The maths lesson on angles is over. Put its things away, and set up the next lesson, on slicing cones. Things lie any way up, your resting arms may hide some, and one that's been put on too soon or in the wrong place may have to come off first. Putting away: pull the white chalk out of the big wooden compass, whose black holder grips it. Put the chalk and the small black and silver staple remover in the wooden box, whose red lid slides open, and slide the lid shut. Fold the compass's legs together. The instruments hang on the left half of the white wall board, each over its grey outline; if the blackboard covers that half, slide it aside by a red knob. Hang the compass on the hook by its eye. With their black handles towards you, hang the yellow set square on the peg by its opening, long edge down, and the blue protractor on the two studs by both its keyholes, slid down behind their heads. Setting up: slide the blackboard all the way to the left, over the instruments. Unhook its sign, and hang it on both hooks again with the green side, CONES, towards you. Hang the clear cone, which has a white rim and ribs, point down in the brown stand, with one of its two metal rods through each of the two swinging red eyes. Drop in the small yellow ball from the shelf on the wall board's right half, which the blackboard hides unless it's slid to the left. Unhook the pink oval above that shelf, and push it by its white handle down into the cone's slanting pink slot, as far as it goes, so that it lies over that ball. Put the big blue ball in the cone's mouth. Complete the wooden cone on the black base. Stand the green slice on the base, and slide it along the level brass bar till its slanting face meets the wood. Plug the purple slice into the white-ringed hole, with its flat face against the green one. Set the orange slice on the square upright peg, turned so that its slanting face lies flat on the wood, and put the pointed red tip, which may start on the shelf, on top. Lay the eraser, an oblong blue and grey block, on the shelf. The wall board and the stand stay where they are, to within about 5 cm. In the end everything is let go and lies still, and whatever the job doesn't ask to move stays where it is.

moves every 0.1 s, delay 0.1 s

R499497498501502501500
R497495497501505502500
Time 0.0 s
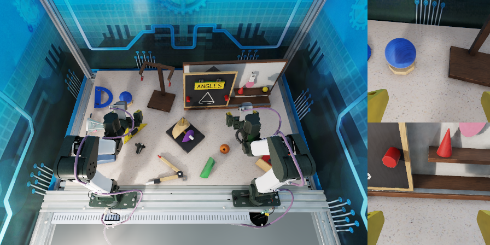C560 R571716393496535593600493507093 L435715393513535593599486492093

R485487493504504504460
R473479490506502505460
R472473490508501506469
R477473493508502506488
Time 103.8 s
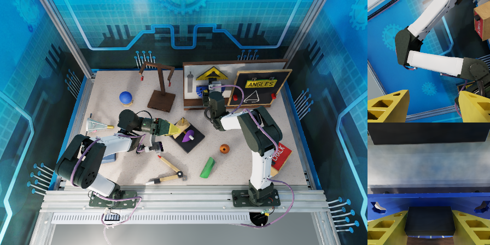C560 R536711422493529596600501507040 L500675344598494480513591540049

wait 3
R499498501501501500490
R500498501
R500498501
hold
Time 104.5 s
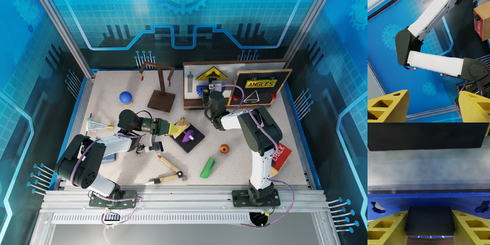C560 R536711422493528596600501507040 L500675344598494480513591540049

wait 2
R500500501
R500500502
R500501503
R501501504
R501501504
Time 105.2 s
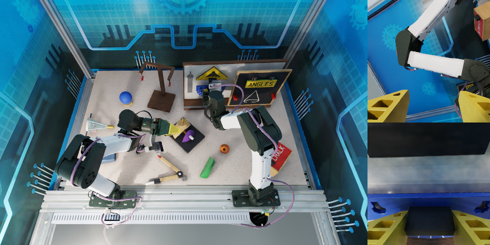C560 R536711423493527596600501507040 L500675344598494480513591540049

R501501504
R502501505500501499490
R501501506
R502501504
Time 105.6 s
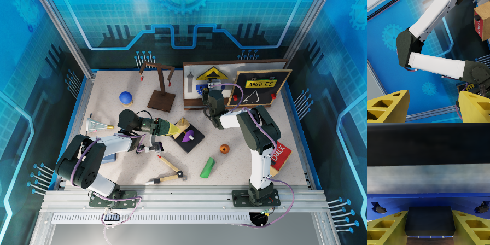C560 R535711425494527596600501506040 L500675344598494480513591540049

R502502502
R502502500
R502503500
R503503500
R503502500
R502502500
R502502500
R502502500
R503502500
R503502500
R502502500
R502502500
R502502500
R502502500
R502502500
R502502500
R502502500
R502502500
R502502500
R502502500
R502502500
R502502500
R501502500
R501502500
R502504499
R503507497
R504509496498501499490
R505509496
R506509497
R506510496499501499490
R507511496
R507514496
R507517495499501498490
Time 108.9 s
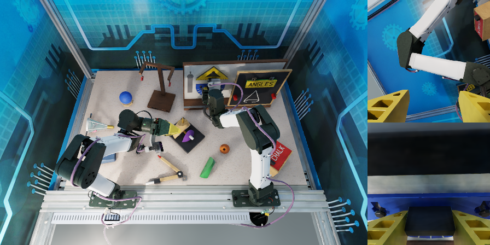C560 R535710426494526596600501506040 L500675344598494480513591540049

R507518495
R507520495
R507520494498500498490
R507518494498500498490
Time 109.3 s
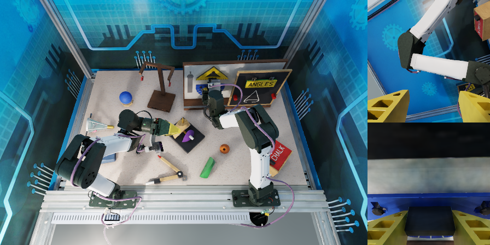C560 R535712426494525597600500506040 L500675344598494480513591540049

R506516494498500498490
R505513494
R505512494
R505512494
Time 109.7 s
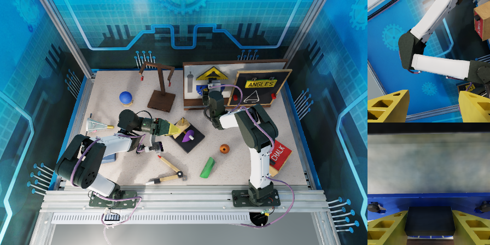C560 R536713426494525597600500506040 L500675344598494480513591540049

R505512494
R504511495
R504510495497501499490
R500500500500500500490
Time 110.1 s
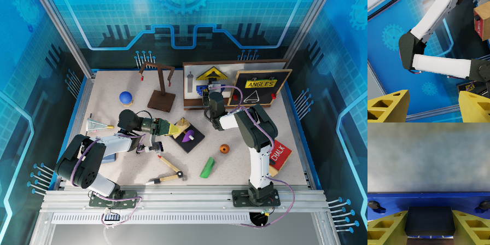C560 R536713425494524597600500507040 L500675344598494480513591540049

hold
hold
hold
R500500500500500500518
R501499500500501500518
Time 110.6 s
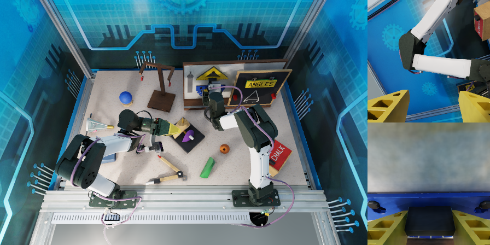C560 R536713425494524597600500507042 L500675344598494480513591540049

R498492494502500501513
R491484486503499502500
R491486474502498501500
R495487465500499501500
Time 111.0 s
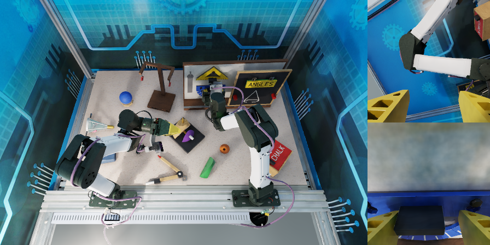C560 R538714424495524597600500505057 L500675344598494480513591540049

R498489462497500500500
R499490464496501501500
R499492468494502502500
R500497469492503503500
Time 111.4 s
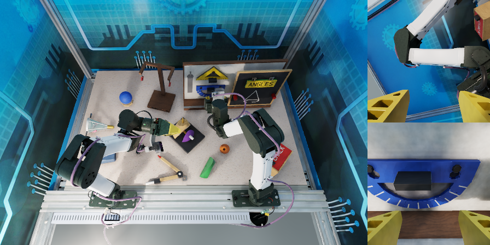C560 R541716414498529596600496504057 L500675344598494480513591540049

R508498460489506505500
R515497449486508506500
R522493436484510507500
R526492429482511508500
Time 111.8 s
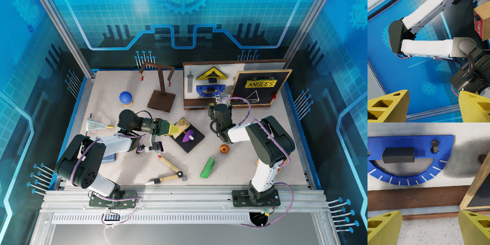C560 R547716402504539592600498497057 L500675344598494480513591540049

R530496424479512508500
R532502420476513507500
R531503420474512508500
R530503419473511508500
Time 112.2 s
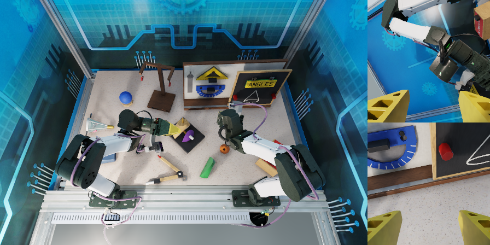C560 R557709384510552585599506485057 L500675344598494480513591540049

R533505417471511508500
R535506415470511508500
R535503417469510508500
R535499418469511508500
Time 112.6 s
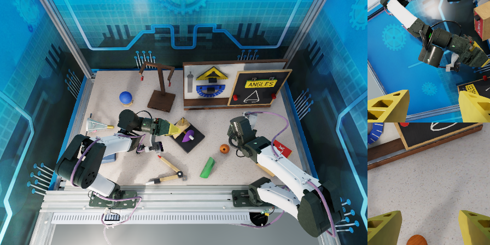C560 R569707363516569571595508471057 L500675344598494480513591540049

R535496420469510509500
R534495421468509510500
R534492428471511511500
R531489434473511512500
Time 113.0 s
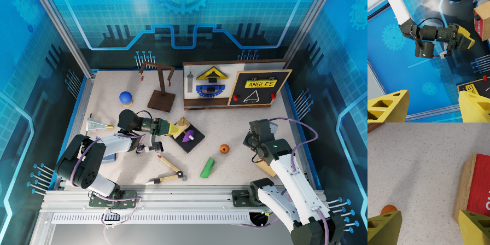C560 R584704345522585549587505452057 L500675344598494480513591540049

R522490445477509511500
R514489455482506511500
R503493470487500509500
R499495482492498508500
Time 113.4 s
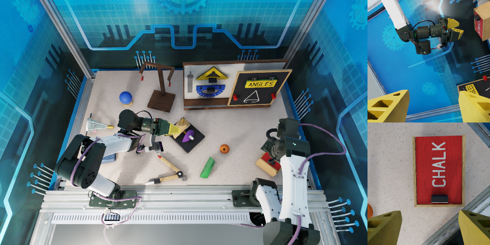C560 R597701334525592530576501434057 L500675344598494480513591540049

R494505489495496506500
R492513492496496506500
R490517493497496506500
R490519493497497506500
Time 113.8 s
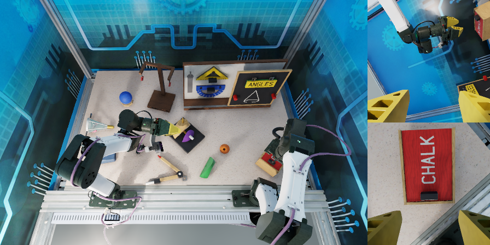C560 R601703330522595522574498433057 L500675344598494480513591540049

R490511496498497505500
R490504498500497504500
R490501498500497504500
R490501497500497504500
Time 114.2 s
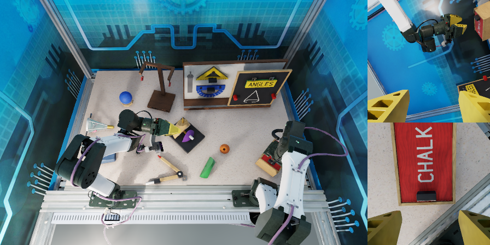C560 R601706330521596520574497433057 L500675344598494480513591540049

R490501496500497504500
R490501496500497504500
R489501496500498504500
R489502496500498504500
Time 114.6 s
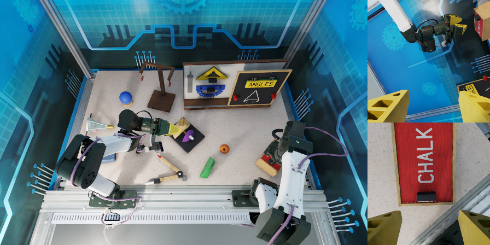C560 R601706330521596520574497433057 L500675344598494480513591540049

R489501496500498504500
R489502496500498504500
R489501496500498504500
R489501496500498505500
R489501496500498505500
R489501496500498505500
R489501496500498504500
R489501496500498504500
R489501496500498504500
R489501496500498504500
R489501496500498504500
R490501496500498504500
R491501495499498504500
R491501495499498503500
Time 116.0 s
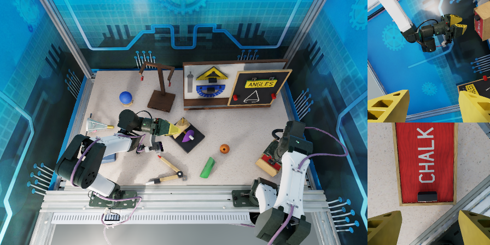C560 R600706330520596520575498433057 L500675344598494480513591540049

R491501495499499503500
R491501495499499503500
R491501495499498503500
R491501495499498503500
R491501495499498503500
R491501495499498503500
R491501495499498503500
R492501495499499503500
R493502494498499503500
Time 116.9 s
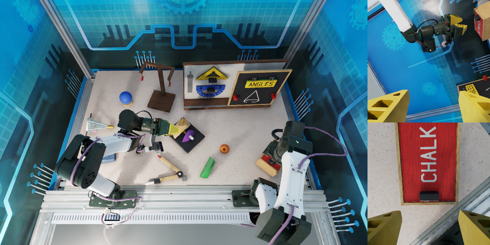C560 R600706330519596521575499434057 L500675344598494480513591540049

R495502495
R496501495
R497501496
R497501496
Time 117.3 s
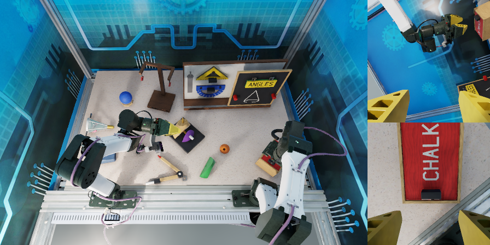C560 R599707330518596521576500435057 L500675344598494480513591540049

R498501496
R498501496
R498501496
R498501496
R498501496
R498501496
R498501496
R499500497
R499500498
hold
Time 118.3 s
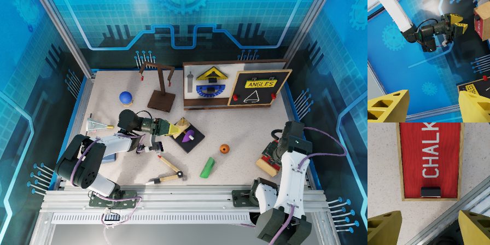C560 R599707329517597519576500435057 L500675344598494480513590540049

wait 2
R503505505503500499500
R505510511505499498500
R506518510504500499500
R507518513504500498500
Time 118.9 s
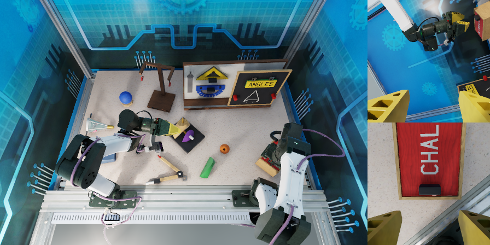C560 R598710328516597518576499435057 L500675344598494480513590540049

R508516513504500498500
R508512512504500498500
R508509512504500498500
R508507511504500498500
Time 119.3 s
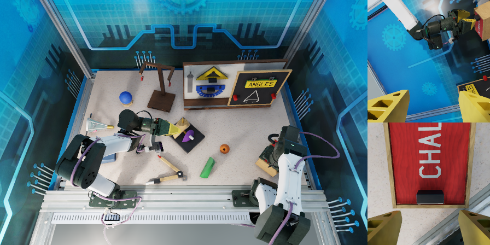C560 R598716329516597518576500435057 L500675344598494480513590540049

R508507511504499498500
R507507510503500498500
R506507509
R506507508502500499500
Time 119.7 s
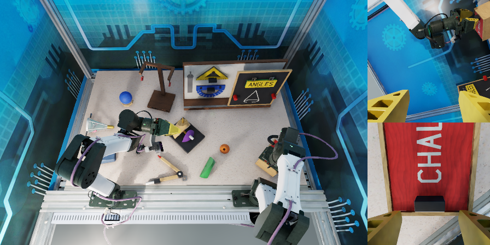C560 R599719329516597518576500435057 L500675344598494480513590540049

R506507507
R506504508
R505501508
R505499508
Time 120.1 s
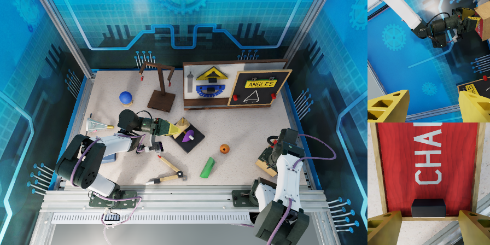C560 R599721329516597518576500435057 L500675344598494480513590540049

R505499508
R505499508
R505499508
R505499508
R505499507
R504499506
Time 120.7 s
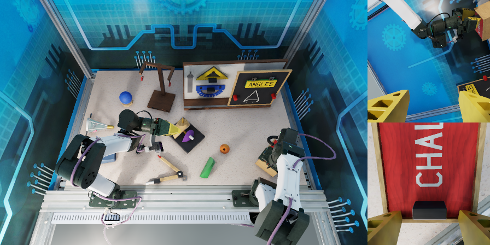C560 R599721330516597519576500435057 L500675344598494480513590540049

R503499505
R502499504
R502499503
R502499502
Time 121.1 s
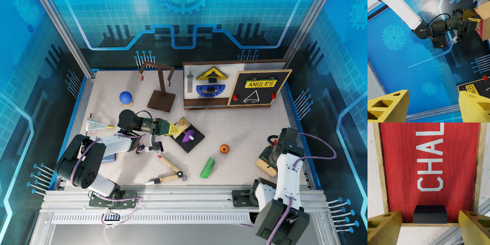C560 R600721330516597519576500435057 L500675344598494480513590540049

R502499502
R502499502
R501499502
R501499502
R501499502
R501499502
R501499502
R501500502
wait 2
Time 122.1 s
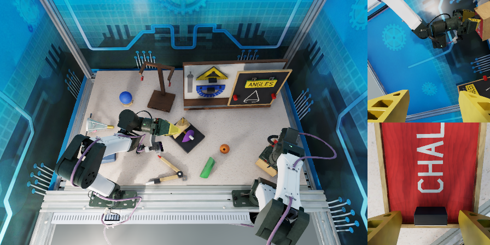C560 R600721331517597520576500435057 L500675344598494480513590540049

R500500500499500500495
R500500500499500500495
R500500500499500500491
R501499500500500500491
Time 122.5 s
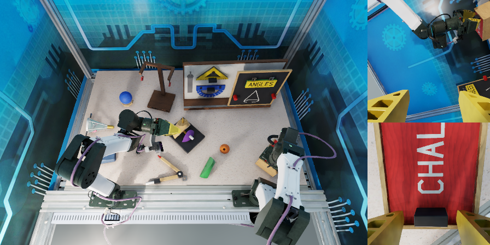C560 R600721331516597520576500435051 L500675344598494480513590540049

R501498500500500499491
R501498500500500499491
R500498500500500499491
R500498500500500500491
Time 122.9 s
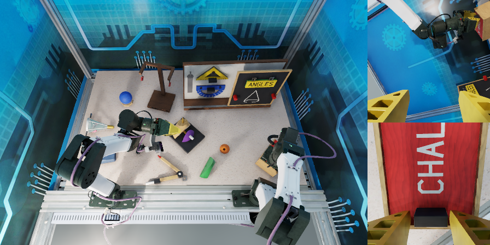C560 R600721331516597519576500435037 L500675344598494480513590540049

R500498500500500500491
R501498500501500500491
R500498501500500500491
R500498501500500500495
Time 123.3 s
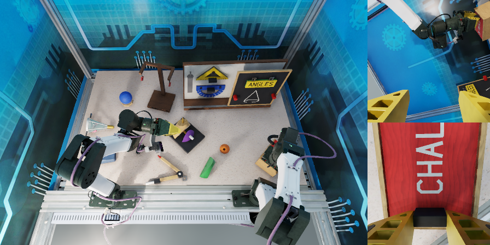C560 R600721331517597519576500435030 L500675344598494480513590540049

R500498501500500500495
R500498500500500500495
R500498500500500500506
hold
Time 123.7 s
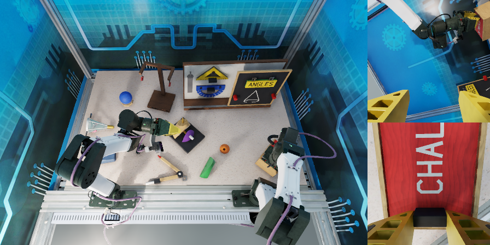C560 R600721331517597519576500435030 L500675344598494480513590540049

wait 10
R507494512503499498500
R515490523505498497500
R523492531505498497500
R530495537505498497500
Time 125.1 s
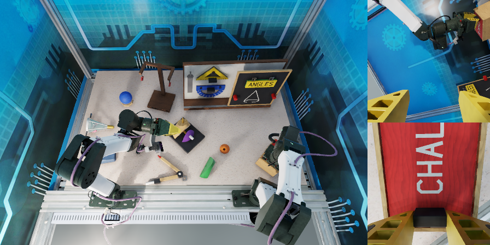C560 R601721332516597518576500435030 L500675344598494480513590540050

R532497539505499497500
R530498535504499497500
R522501526503499498500
R517501520503498498500
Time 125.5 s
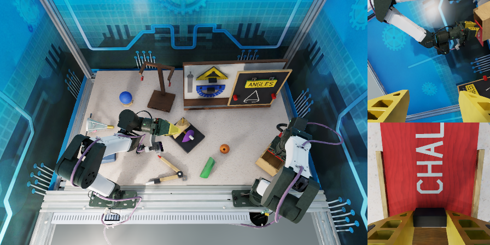C560 R610721342516597517575499434030 L500675344598494480513590540050

R514501517
R513501515502499499500
R511501513
R509501511
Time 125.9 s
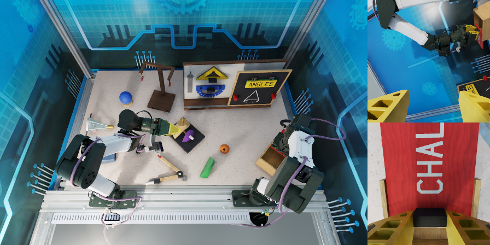C560 R613721346516597518576499435030 L500675344598494480513590540050

R508501510
R507501509
R508501509
R508501509501500500500
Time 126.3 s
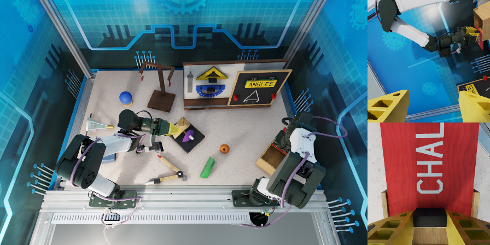C560 R615721348516597518576499435030 L500675344598494480513590540050

R506501508
R505501506
R503501504
R502501504
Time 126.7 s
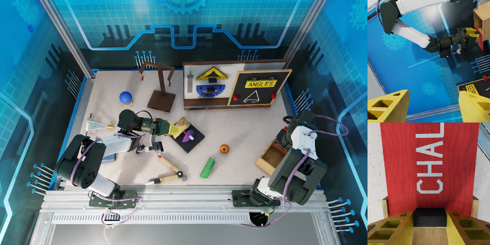C560 R616721350516597517575499434030 L500675344598494480513590540050

R502501504
R502501504
R502501504
R502501504
R502501503
R502501502
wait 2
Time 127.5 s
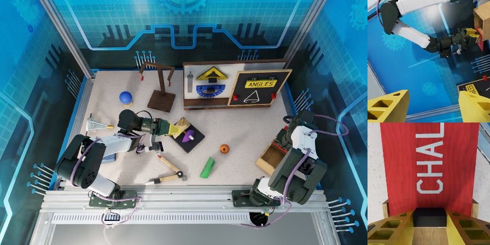C560 R617721350516597518575500434030 L500675344598494480513590540050

hold
hold
R499502499499500501525 L504509506494494505500
R497502497498500501525 L509518512488487510500
R494496491497500502515 L513518515487480514537
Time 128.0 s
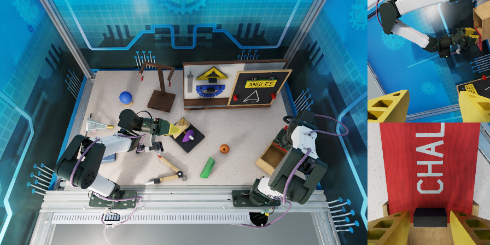C560 R617721351516597518576500435047 L500676345598496482511591539050

R490491486496500502500 L515516515488477516537
R489484485497500502500 L516521513486474520519
R489478486 L515525513485471523500
R492472490500500500500 L512529510483469524500
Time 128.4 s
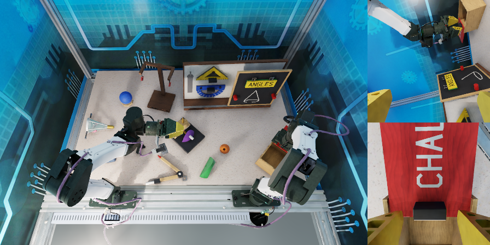C560 R616720349515597517576500435054 L505679347600508502492596528086

R494469494501500499500 L509530508483468525500
R495475494 L505529507483468525500
R494481493500500500500 L502526505482467524500
R494489491 L498523503482467523500
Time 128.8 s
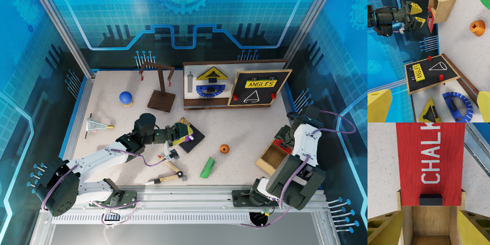C560 R617711350517596520576500435054 L509689346591534523464593507086

R493494490 L495522501483467523500
R494495492 L493518499484467522500
R495494493 L492517497484466522500
R495494494 L491520495483466522500
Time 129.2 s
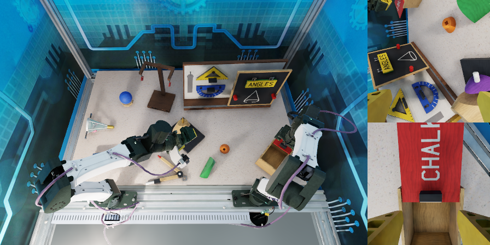C560 R616711350516597520576500435054 L510694343573558537445581481086

R495494494 L488523494483466523500
R495494494 L485522491484467523500
R496494494 L484521488484467522500
R496494494 L482519485485468522500
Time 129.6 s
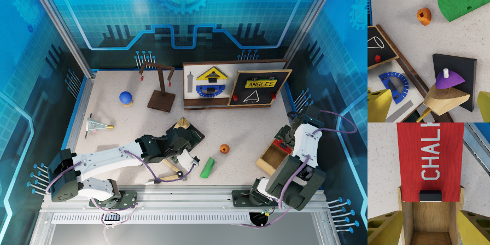C560 R616711349516597519576500435054 L510700339546578542438563453086

R497495495 L481518483485468522500
R497497496 L479518481485468523500
R497497496 L477518479485468523500
R497497497 L475518477485469524500
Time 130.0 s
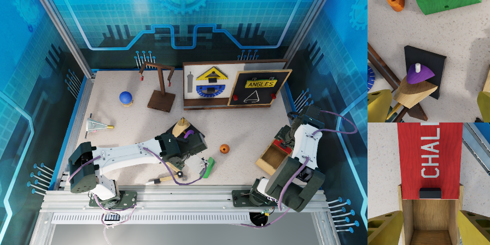C560 R616710349516597520576500435054 L509705334518591537444541428086

R498497496 L474517475485469524500
R498497497 L474516474486471524500
R498497497 L475517472485473523500
R497497497 L476515472486477520500
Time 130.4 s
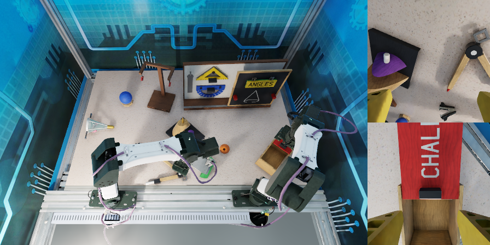C560 R616710349516597520576500435054 L505710330491596527460521411086

R497497497 L478514473487480518500
R498497496 L484511478490485513500
R498497496 L492510482492488509500
R498497496 L489516485493492508500
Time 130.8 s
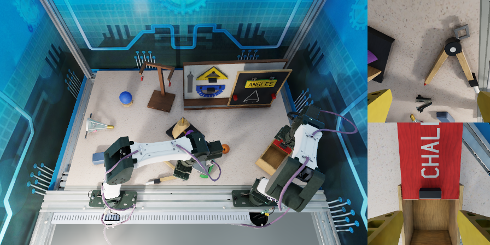C560 R616710349516597520576500435054 L502714326477596516473509404086

R497497497 L484523488494494508500
R497497497 L481524489494495509500
R498497497 L481525490495496509500
R498497498 L489517492496497506500
